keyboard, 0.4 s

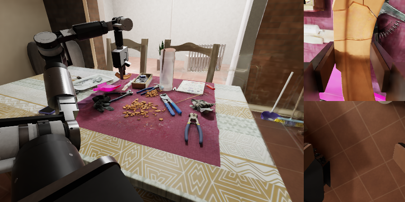R 539 230 -290, 19 96 22, 65 4 -76, 74. L -178 281 865, 0 100 8, -17 8 -98, 32. Base. Head 50 28. Camera 387, 0 46 89, 100 0 0

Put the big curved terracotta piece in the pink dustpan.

L> a76 f18 w26 k2 e7 j1 x5
